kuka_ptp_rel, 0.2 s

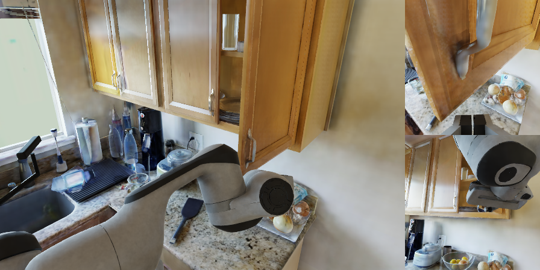R joints 13 -62 -48 -148 17 126 -26, 342 -179 501, 67 57 -48, 63 -77 -4, 2. Camera -247 -493 938, 70 59 -40, 64 -77 0

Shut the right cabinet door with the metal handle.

PTP_REL {A1 -0.42, A2 -0.55, A3 -0.23, A4 -1.47, A5 0.12, A6 -0.08, A7 -0.18}
GRIP(0.0)
